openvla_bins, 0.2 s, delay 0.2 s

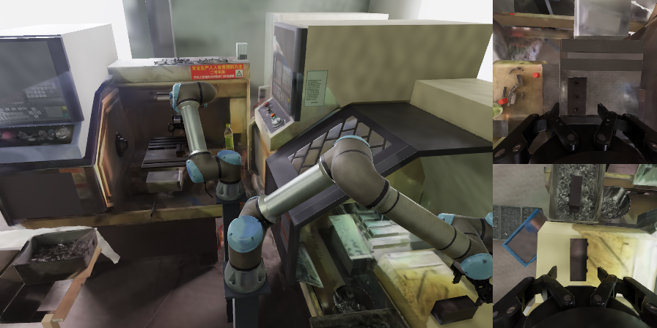R 751 445 1038, 0 88 47, -20 -46 86, 88. L -477 -194 2174, -1 88 47, -99 6 -14, 83. Camera 1223, 0 -88 -47

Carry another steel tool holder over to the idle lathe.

127 135 132 128 128 128 255 128 128 128 128 128 128 243
